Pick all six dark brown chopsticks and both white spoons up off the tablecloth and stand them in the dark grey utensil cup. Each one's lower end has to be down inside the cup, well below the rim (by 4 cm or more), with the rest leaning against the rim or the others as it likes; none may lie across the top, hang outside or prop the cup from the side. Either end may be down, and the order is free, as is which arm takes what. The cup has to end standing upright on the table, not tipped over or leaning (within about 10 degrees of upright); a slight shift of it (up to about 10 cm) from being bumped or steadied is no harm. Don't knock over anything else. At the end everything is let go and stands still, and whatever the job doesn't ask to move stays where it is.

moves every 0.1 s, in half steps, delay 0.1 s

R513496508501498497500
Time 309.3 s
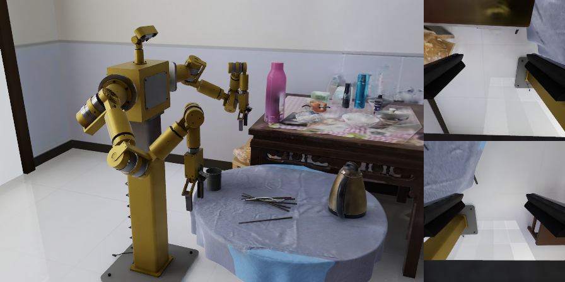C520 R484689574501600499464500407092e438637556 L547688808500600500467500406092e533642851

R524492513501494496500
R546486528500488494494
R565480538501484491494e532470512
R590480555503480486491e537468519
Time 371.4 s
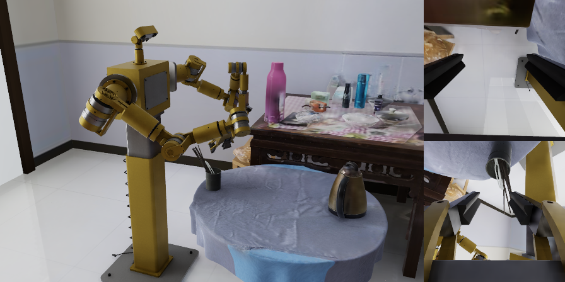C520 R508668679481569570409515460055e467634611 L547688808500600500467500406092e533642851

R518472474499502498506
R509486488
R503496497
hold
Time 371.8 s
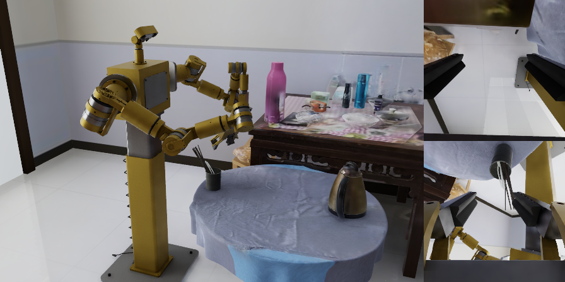C520 R511664676482569570409516461059e469629608 L547688808500600500467500406092e533642851

hold
hold
hold
hold
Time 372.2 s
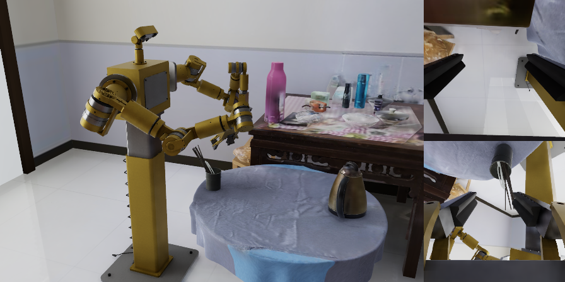C520 R511664676482569570409516461059e469629608 L547688808500600500467500406092e533642851

hold
hold
hold
hold
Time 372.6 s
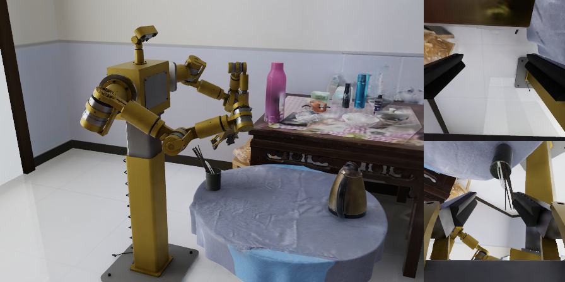C520 R511664676482569570409516461059e469629608 L547688808500600500467500406092e533642851

hold
hold
hold
hold
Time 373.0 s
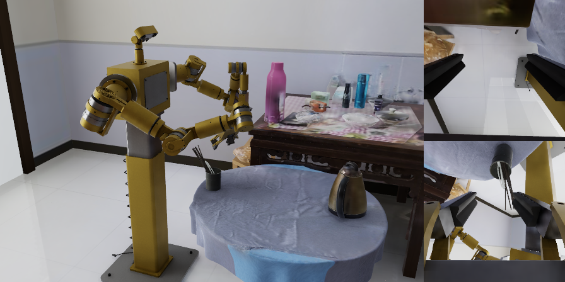C520 R511664676482569570409516461059e469629608 L547688808500600500467500406092e533642851

done
